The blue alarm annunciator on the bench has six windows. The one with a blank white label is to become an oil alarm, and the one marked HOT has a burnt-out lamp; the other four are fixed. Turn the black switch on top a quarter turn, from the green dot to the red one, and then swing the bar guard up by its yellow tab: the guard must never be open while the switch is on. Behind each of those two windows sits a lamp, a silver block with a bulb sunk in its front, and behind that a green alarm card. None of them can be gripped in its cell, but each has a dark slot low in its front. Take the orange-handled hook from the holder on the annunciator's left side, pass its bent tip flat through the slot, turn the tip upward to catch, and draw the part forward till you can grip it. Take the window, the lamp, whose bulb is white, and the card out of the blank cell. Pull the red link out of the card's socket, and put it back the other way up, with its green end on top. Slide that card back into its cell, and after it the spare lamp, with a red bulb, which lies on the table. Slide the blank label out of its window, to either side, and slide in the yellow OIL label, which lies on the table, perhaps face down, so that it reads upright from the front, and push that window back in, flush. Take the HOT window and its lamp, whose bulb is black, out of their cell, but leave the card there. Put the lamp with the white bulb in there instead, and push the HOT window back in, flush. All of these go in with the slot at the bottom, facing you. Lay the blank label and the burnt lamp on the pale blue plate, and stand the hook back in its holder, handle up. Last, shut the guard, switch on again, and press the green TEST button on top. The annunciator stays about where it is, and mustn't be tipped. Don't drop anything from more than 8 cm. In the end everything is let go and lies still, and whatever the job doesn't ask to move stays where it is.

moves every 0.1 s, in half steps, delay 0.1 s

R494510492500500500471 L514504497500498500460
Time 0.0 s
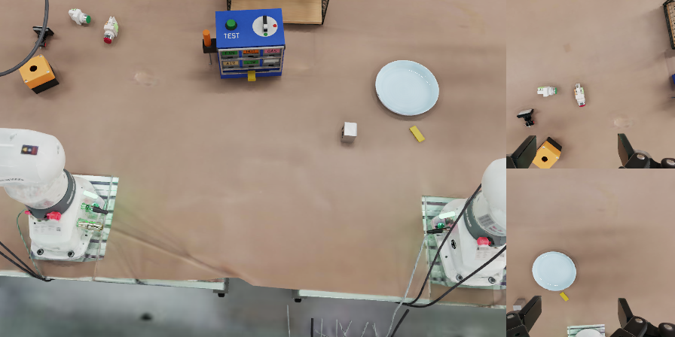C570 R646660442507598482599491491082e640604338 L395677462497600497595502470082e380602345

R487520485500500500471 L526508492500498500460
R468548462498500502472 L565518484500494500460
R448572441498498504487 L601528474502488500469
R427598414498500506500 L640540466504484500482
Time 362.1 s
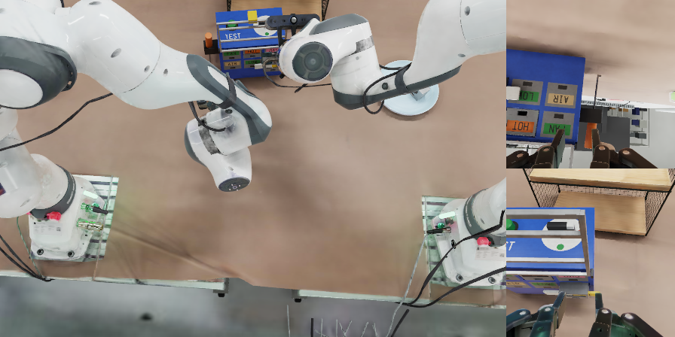C570 R519726409494579561600500509033e609607328 L476734399487531594404518481028e420612338

L450484495494448398500
L452484495496446398500
L454484497496444400500
L456484499498440400500
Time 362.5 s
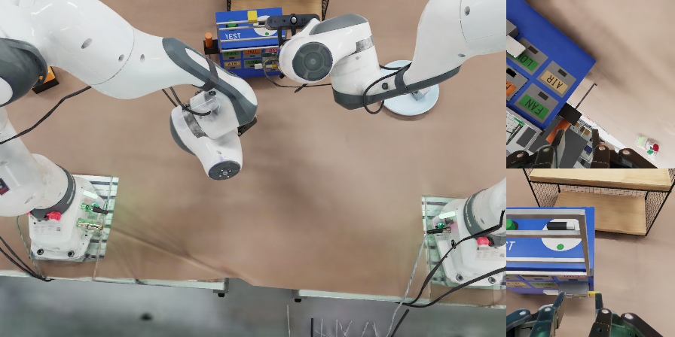C570 R519726409494579561600500509033e609607328 L469734399484541590432561459028e412607336

L456484501498438402500
L458486502500436404500
L458488504500434404500
L458488506501432406500
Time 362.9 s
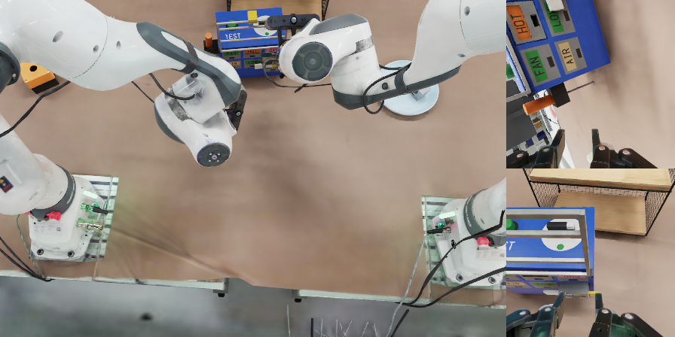C570 R519726409494579561600500509033e609607328 L462734400481551584483583447028e405603333

L460490506501430408500
L463490510501428410500
L465490510503426410500
L467492512503424412500
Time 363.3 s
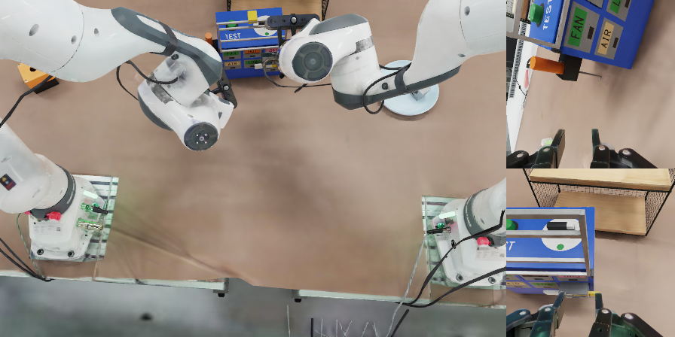C570 R519726409494579561600500509033e609607328 L455735401480560578540578451028e399601330

L469492514503424412500
R498502498504496492495 L471494516503422414500
R496504498505492486495 L471494518503420416500
R492512496514482465500 L473496520503418418500
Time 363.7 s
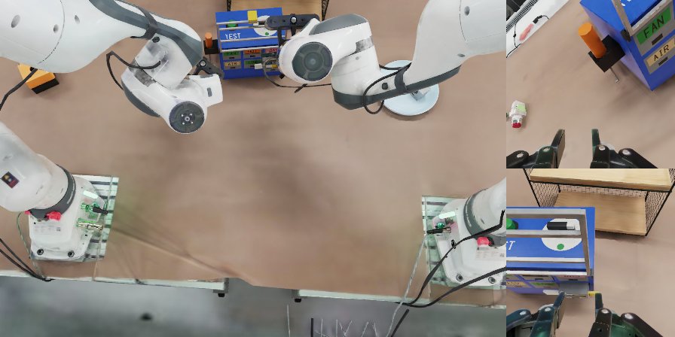C570 R519726409494579561600500510031e608607328 L449737403480568571583550476028e394600328

R490516497521474447500 L477498521503418420500
R480522493532464428500 L483496521502428432500
R471526492537456418500 L489494521503438442500
R468530494543450411500 L497490518502458460500
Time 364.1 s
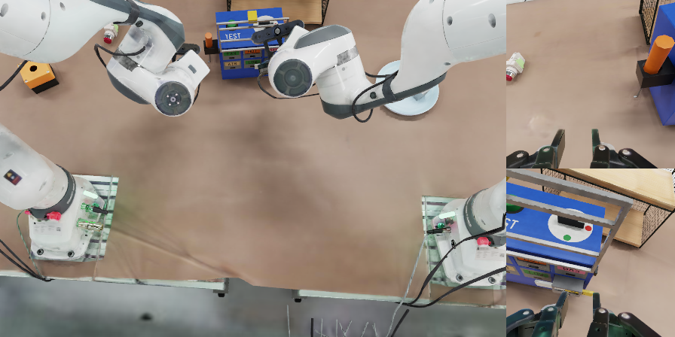C570 R518729408505573568594473522028e603610328 L444740405481575564598515511028e391599328

R466530496545448409500 L503486514502472474500
R466530500551448411500 L507484512503484484500
R466528502553450413500 L509482510503490490500
R464526502559450416500 L509480510504494494500
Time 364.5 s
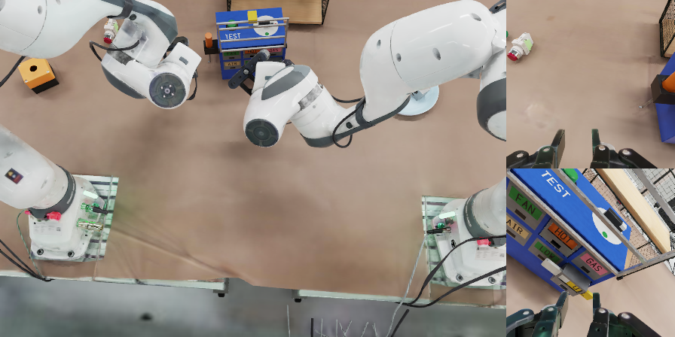C570 R515735406514552584564430533028e590618328 L443741405482577561597503525028e391599329

R462524504561450418500 L509480512504496496500
R457526511564454426500 L511480511504496496500
R453528515562456432500 L509482512504496496500
R451526519551466449500 L509486510
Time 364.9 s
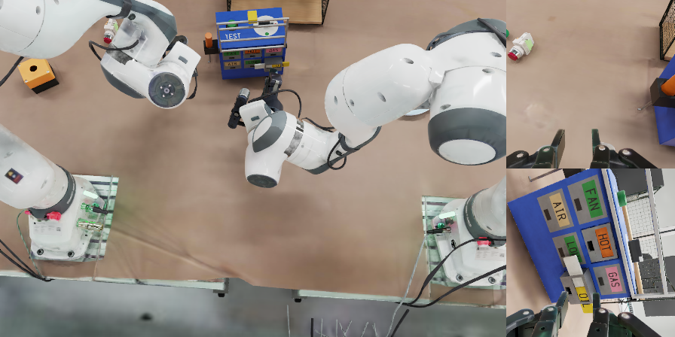C570 R511742406506522597522405520028e577630325 L443740406483577562597501526028e390599328

R451524523542474462500 L506492506
R459508520529484478500 L506498502
R467492516519490489500e482532503 L506502502
R475480509512494495500e494512504 L504504502
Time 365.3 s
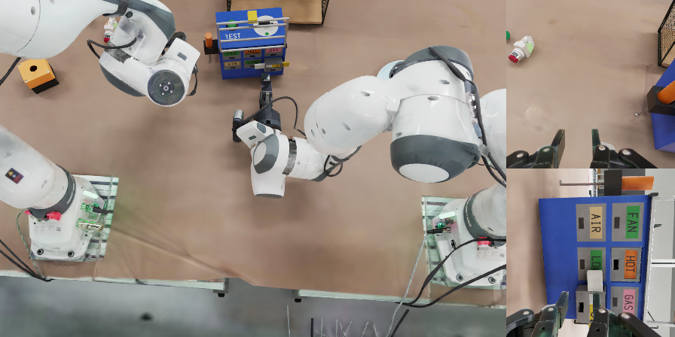C570 R507749408497505600502400505028e568642323 L444738407483576562596499527028e389599327

R482472503508494498500 L502504502
R486474501506496498500 L502504502
R492476500506496498500 L500506502
R494478500506496500500 L500506502
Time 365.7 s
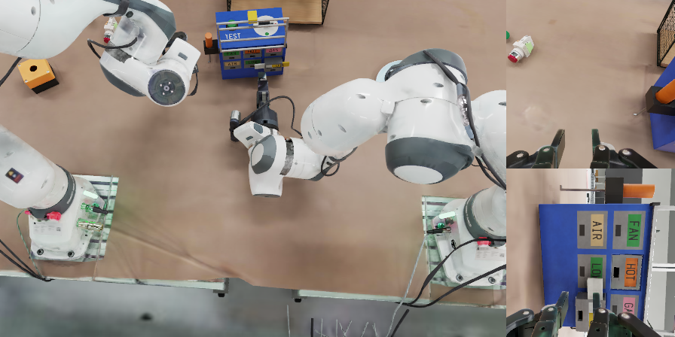C570 R505749409496502600500400502028e567644323 L444738407483576562596499527028e389599327

R496482500 L500506502
R498486498 L500506502
R502490498 L500506500
R502492498 L500506500
